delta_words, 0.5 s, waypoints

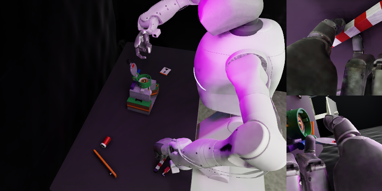R 19 748 1021, 41 18 -90, 52 -85 6, 28, tips -49 -75 200, -46 -110 199, -28 -77 98, -6 -78 91, 12 -85 82. L 106 982 537, 0 100 0, -82 0 58, 23, tips -46 81 195, -45 112 195, -26 79 99, -6 81 93, 13 87 83. Camera 994, 0 72 69, 100 0 0

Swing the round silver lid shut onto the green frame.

R right 0 tipaway 0 open 2t500500500i500500500 L down 3 tipaway 0 close 23t503505498i502495498
